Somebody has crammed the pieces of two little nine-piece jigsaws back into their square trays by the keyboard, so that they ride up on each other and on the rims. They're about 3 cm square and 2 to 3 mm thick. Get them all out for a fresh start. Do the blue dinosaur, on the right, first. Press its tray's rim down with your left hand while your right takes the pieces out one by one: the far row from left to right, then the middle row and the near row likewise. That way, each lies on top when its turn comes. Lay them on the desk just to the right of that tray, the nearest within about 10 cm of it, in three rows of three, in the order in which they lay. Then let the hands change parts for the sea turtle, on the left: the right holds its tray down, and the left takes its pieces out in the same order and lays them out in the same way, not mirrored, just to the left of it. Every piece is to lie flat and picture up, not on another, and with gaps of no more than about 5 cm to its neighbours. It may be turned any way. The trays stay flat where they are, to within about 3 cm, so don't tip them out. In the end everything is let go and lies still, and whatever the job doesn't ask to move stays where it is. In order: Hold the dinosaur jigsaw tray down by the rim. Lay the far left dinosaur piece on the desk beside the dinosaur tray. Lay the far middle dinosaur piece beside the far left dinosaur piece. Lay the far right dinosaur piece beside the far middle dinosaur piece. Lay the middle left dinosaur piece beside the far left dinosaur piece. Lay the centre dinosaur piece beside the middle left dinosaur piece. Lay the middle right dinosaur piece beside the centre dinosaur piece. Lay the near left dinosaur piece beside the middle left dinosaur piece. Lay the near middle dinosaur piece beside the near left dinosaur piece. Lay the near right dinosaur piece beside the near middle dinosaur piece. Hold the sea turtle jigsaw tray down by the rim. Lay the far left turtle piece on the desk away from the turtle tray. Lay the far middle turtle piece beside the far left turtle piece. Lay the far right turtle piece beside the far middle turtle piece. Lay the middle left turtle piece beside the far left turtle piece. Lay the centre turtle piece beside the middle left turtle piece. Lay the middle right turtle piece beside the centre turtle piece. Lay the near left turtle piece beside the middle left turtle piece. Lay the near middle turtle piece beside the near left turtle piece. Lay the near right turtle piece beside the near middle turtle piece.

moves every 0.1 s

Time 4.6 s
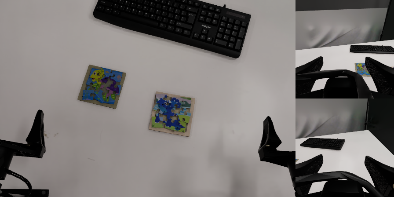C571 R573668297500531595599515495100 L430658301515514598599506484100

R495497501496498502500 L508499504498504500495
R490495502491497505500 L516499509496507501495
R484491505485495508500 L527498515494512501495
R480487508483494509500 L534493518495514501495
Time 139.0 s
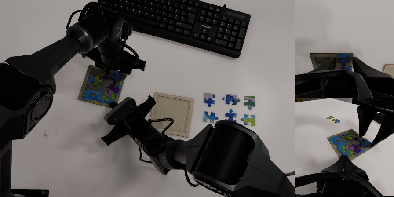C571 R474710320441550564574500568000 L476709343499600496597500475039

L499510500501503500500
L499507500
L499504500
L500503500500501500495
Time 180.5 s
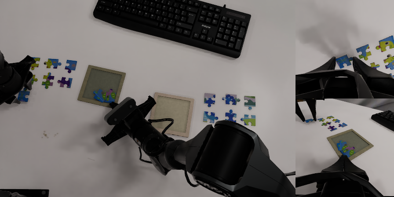C571 R474710320441550564574500568000 L411710327498600499551502586043

L502502500500499500508
L502497500
L502493500
L513486500500499500495
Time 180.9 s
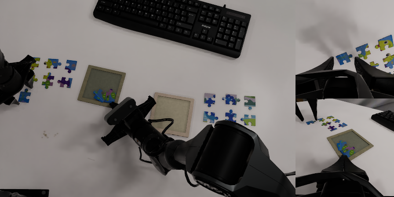C571 R474710320441550564574500568000 L412709327498600499552502586048

L524481500500499499495
L535486500500498499495
L541493499500498498495
L542499499500497498495
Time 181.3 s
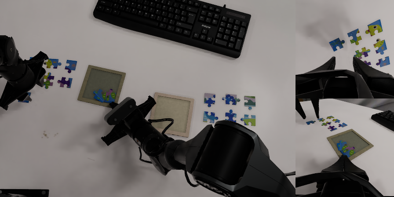C571 R474710320441550564574500568000 L423704327498600499552502585040

L543500498500497498500
L543501498500497498500
L542501499500497498500
L542501499500497497500
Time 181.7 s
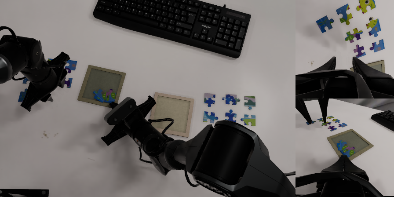C571 R474710320441550564574500568000 L437704326499600500552501586039

L543502499500496497500
L542504498499496498500
L543505498499497498500
L542505498499497498500
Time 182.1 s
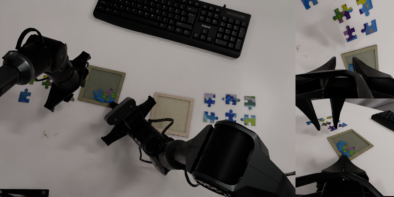C571 R474710320441550564574500568000 L451703326502600501550498586039

L539505497498497498500
L527505497498497499500
L522506497498497499500
L519506497498497499500
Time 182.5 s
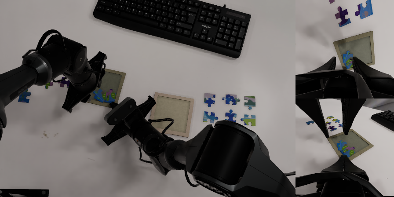C571 R474710320441550564574500568000 L461703326503600501549497587039

L518506497498498499500
L516505497
L513506497
L511506497
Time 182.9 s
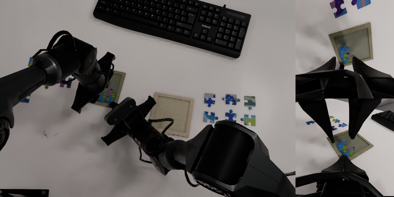C571 R474710320441550564574500568000 L466703326504600501549497587039

L507509497
L503511498499500502500
L501513499
L500513500500501502500
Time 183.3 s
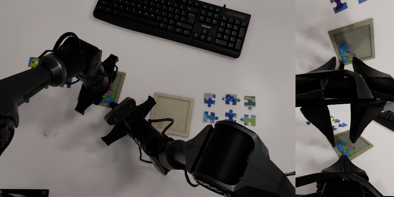C571 R474710320441550564574500568000 L467705325503600500549499587039

L499511500
L499508500
L499508500
L499508499
L499508499
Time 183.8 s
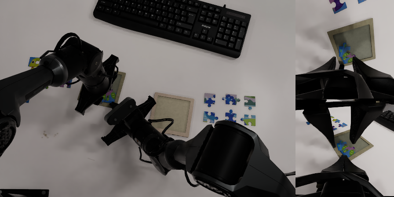C571 R474710320441550564574500568000 L467705325502600501550498587039

L499508499
L499506499
L499504498
L499502499
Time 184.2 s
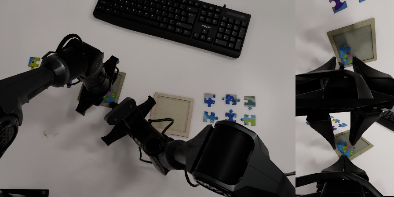C571 R474710320441550564574500568000 L467707325502600500549499587039

hold
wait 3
L501505500500501500500
L502511501500502501500
L502512500
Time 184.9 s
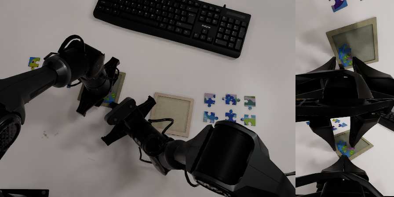C571 R474710320441550564574500568000 L467709325501600500550499587039

L502510500
L501507499
L500504499
L500502499500500500495
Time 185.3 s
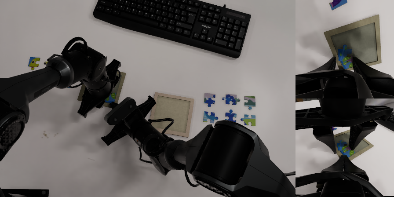C571 R474710320441550564574500568000 L467711325501600500551499586038

L500502500500500500495
L500502500500500500495
L501502500501500499495
L501502500500500499495
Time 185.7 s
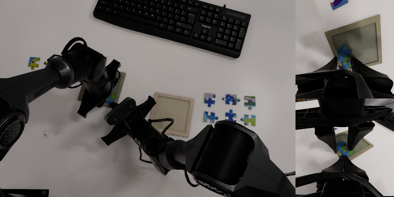C571 R474710320441550564574500568000 L467711324501600500551500586031

L501502501500500500495
L501502501501500500495
L501502501501500500495
L501502501501501499495
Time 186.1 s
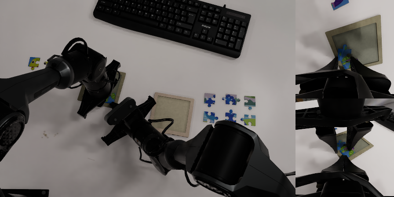C571 R474710320441550564574500568000 L467711324500600500550500586028

L501502501500501499495
L501502501500500499495
L502495503501500499509
L503489505
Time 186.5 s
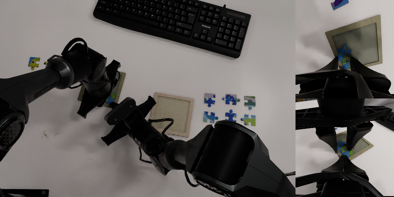C571 R474710320441550564574500568000 L467711324500600500551500586028

L502486505
L502483504
L502485504
L501486503
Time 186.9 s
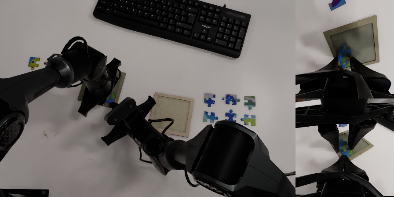C571 R474710320441550564574500568000 L468710325501600501551499586028

L501487502
L500488501
L500488501
L500488501
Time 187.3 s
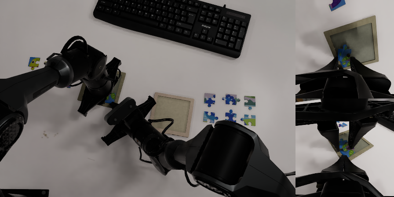C571 R474710320441550564574500568000 L468709325501600501551499586028

L500490502
L500494501
L500497500
hold
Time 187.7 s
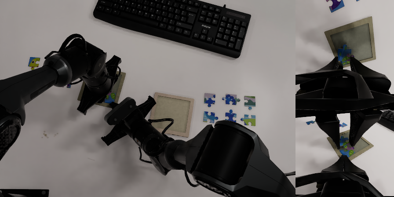C571 R474710320441550564574500568000 L468707325501600501551498586028

hold
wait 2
L489500500501496500500
L477500499501492501500
L464502498501487501500
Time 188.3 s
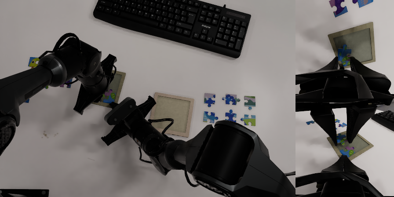C571 R474710320441550564574500568000 L464706325501600501547498588028

L456504496501484502500
L459504498502485502500
L459503498502486502500
L458503498502485502500
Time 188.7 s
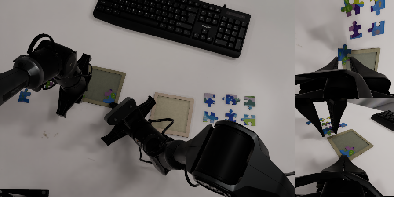C571 R474710320441550564574500568000 L451706325499600502531498595028

L461503498502486502500
L459504498502486502500
L457505497502485502500
L461505497502486502500
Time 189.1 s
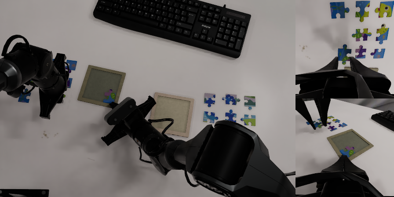C571 R474710320441550564574500568000 L437706325497600503514497599028

L469510497501489502500
L476514498501492502500
L483517497500494501500
L488520495499494501500
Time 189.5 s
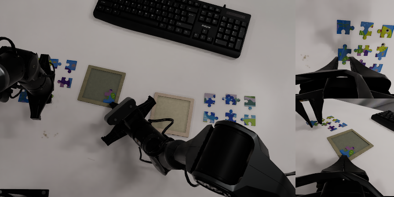C571 R474710320441550564574500568000 L430708325496600505505495600028

L493517494499496501500
L496514494
L499507497499501501514
L502503499499503501508
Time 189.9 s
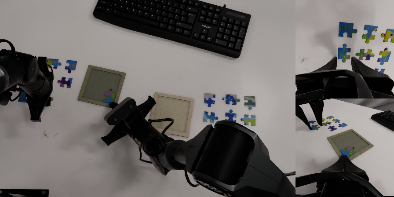C571 R474710320441550564574500568000 L429710324496600505502495600036

L502498499499503501500
L502493500
L506488499499508501495
L511484499499513500495
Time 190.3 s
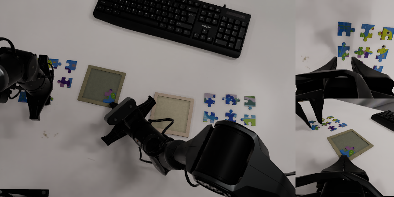C571 R474710320441550564574500568000 L430707325495600505507495600033

L517487499499519500495
L521491499499522500495
L523496499499524500495
L523498500499525500495
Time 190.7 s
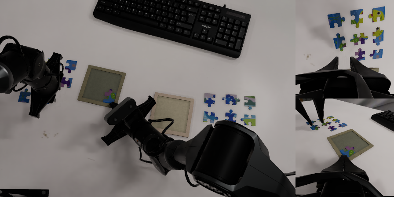C571 R474710320441550564574500568000 L436704325497600505530496595026

L523500500499525500495
L523501500499525500495
L523503499498525500495
L523504499498525500495
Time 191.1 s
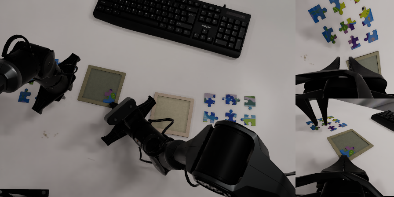C571 R474710320441550564574500568000 L443702326499600507556495583019

L523505498497525501495
L523506498497526501495
L523506498498526501495
L523506498498525501495
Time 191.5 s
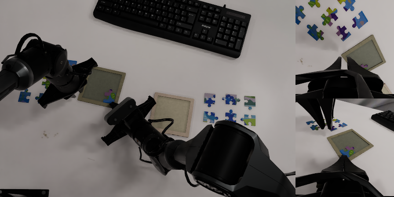C571 R474710320441550564574500568000 L450703326501600506577496564012

L523506498498525501495
L523505498497525501495
L523505498497525501495
L523505498498525501495
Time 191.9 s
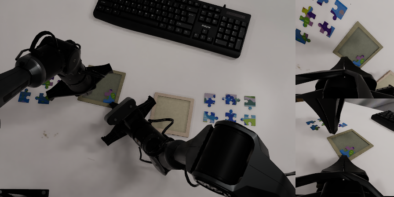C571 R474710320441550564574500568000 L458702326502600504591497540000

L522506497498525501500
L522506498498525501500
L522506498498525502500
L521506498498523502509
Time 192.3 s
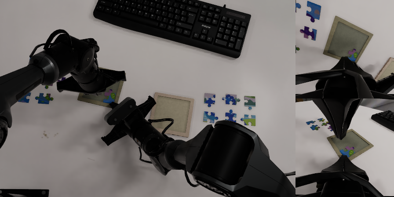C571 R474710320441550564574500568000 L465703326502600503599497514000

L516506497498517501500
L512506497498514501500
L511506498498512501500
L511506498498512501500
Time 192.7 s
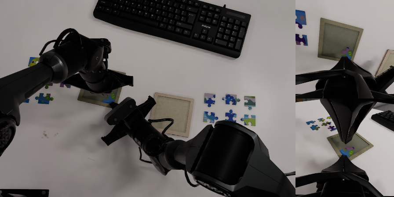C571 R474710320441550564574500568000 L469703327503600502600498498000

L507509498499509502500
L503512497499506502500
L501513497500504503500
L500513498500504503500
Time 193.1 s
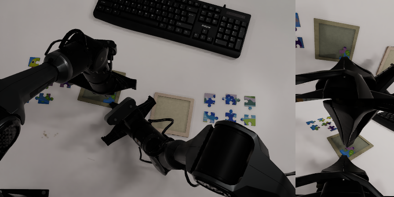C571 R474710320441550564574500568000 L470704326502600501600498492000

L499512498500503503500
L499510499
L499509499
L500508499
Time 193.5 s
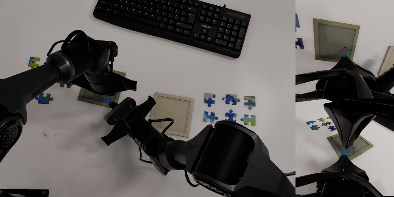C571 R474710320441550564574500568000 L470705326500600501600500490000

L500508499
L500508499
L500507499
L499505499
